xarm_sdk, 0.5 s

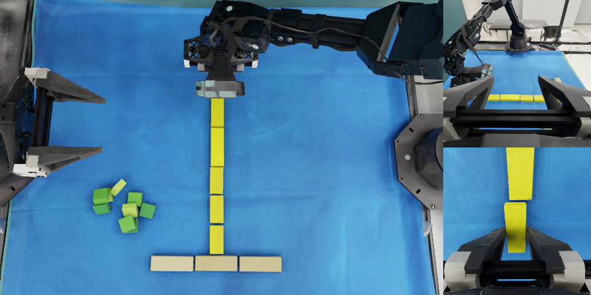R 208 -5 18, 0 -1 -100, 0 100 -1, 27. L 0 181 278, 0 -99 -10, -100 -1 1, 67. Camera -158 8 801, 23 -2 -97, 0 -100 2
right.set_servo_cartesian([208.4, -5.1, 18.4, -179.4, -0.2, -179.9])
right.set_gripper_position(340)
left.set_servo_cartesian([0.0, 181.1, 277.8, 174.2, -84.1, -84.0])
left.set_gripper_position(849)

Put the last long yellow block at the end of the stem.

right.set_servo_cartesian([206.7, -2.4, 15.6, -179.8, -0.1, -180.2])
right.set_gripper_position(175)
left.set_servo_cartesian([-0.1, 181.1, 277.8, 173.2, -84.2, -83.0])
left.set_gripper_position(850)
